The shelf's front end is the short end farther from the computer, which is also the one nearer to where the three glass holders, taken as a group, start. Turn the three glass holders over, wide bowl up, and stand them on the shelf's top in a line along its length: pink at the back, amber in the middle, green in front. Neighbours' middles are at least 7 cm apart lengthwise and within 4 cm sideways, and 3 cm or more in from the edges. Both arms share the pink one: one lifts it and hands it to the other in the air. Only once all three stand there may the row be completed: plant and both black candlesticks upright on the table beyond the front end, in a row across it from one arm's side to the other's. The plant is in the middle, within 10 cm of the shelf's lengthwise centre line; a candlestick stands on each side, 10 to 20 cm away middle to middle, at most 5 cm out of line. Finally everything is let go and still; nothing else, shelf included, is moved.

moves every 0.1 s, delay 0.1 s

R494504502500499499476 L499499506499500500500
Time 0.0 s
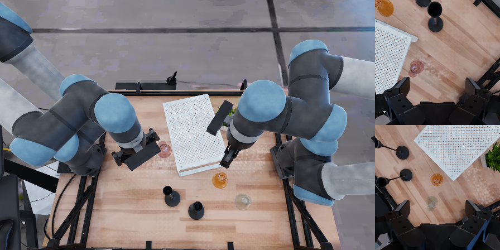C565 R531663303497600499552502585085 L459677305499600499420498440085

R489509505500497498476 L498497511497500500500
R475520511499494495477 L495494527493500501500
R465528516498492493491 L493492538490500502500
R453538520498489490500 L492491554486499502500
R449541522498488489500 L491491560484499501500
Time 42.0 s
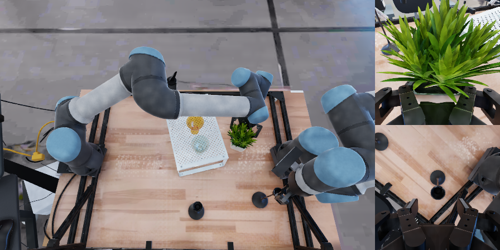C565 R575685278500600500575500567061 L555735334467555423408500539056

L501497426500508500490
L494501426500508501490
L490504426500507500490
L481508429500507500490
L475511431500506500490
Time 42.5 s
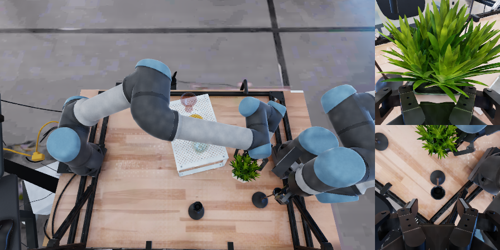C565 R575685278500600500575500567061 L553735300458555428413500550056

L469513438500505500490
L467514444500504500490
L473515460
L480516472
L490517488
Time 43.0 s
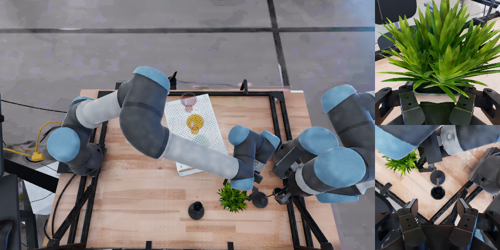C565 R575685278500600500575500567061 L540741275453555431417500556056

L496517495
L500513499
L499511500
L499508500
L499508500
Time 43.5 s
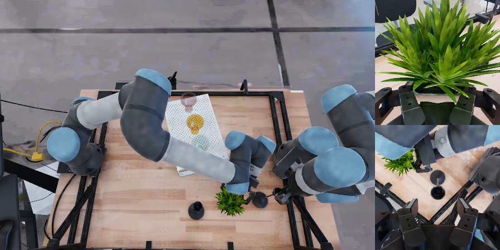C565 R575685278500600500575500567061 L539746273454555431417500556056

L499506500
L499505500
L499504500
L499504500
L499503500
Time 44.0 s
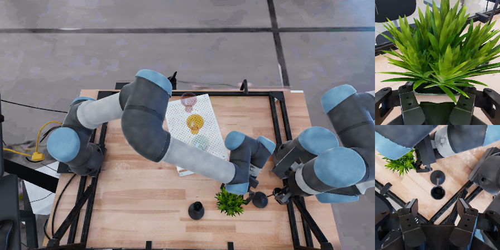C565 R575685278500600500575500567061 L539747273453555431417500556056

L499503500
L499503500
L499503500
L499503501500501500529
L499503501500501500529
L499503501500500500529
L500501501500500501521
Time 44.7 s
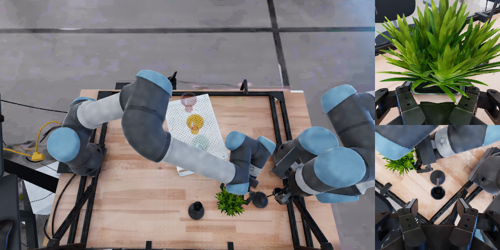C565 R575685278500600500575500567061 L539747273453555431417500556069

L504499506500500501510
L508497512
L516496524
L522494533500499499500
L524497532500497497500
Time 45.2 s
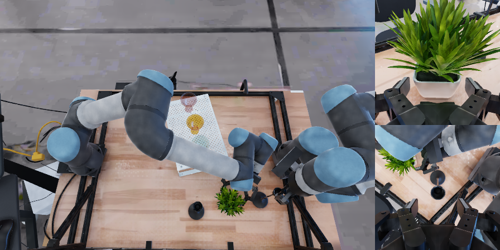C565 R575685278500600500575500567061 L542747279453554431417499556085

L521501525500494495500
L518494517500496497500
L516484516
L512471517500502502500
L508467521500504503500
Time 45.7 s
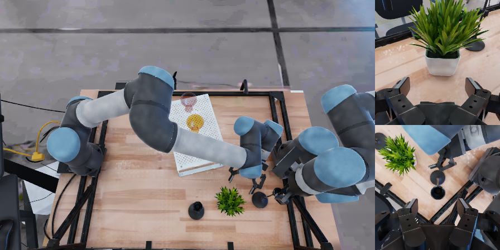C565 R575685278500600500575500567061 L551743288458556429415502552085

L504472518500504503500
L503482513500503501500
L501492506
L501497503
hold
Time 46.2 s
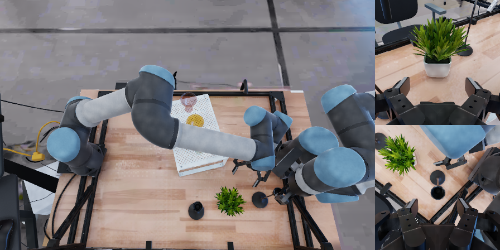C565 R575685278500600500575500567061 L553733294453555431417500556085

hold
hold
hold
hold
hold
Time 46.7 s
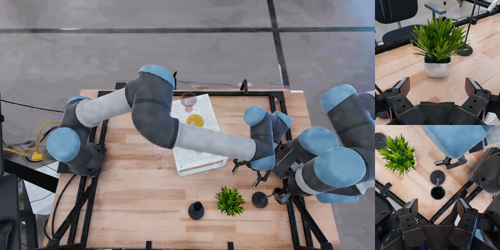C565 R575685278500600500575500567061 L553733294453555431417500556085

hold
hold
hold
hold
hold
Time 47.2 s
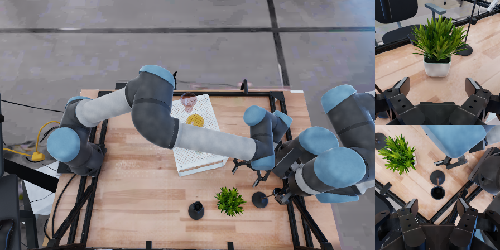C565 R575685278500600500575500567061 L553733294453555431417500556085

hold
hold
hold
hold
hold
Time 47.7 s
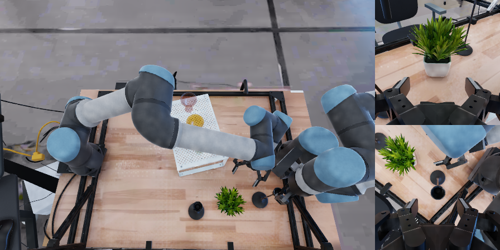C565 R575685278500600500575500567061 L553733294453555431417500556085

done
